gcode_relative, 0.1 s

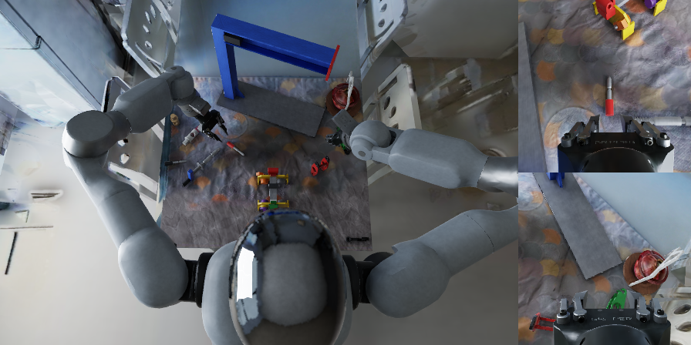R 487 -206 180, 52 9 -85, 62 -72 31, 61. L 507 177 57, -17 -40 -90, -79 60 -12, 32. Camera -8 28 1217, 31 1 -95, 2 -100 -1

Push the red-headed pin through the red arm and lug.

T1 G91 G1 X-12.8 Y2.6 Z-6.5 A0.9 B2.5 C-1.5 S62.1
T2 G91 G1 X0.0 Y0.0 Z0.0 A0.0 B0.0 C0.0 S30.7
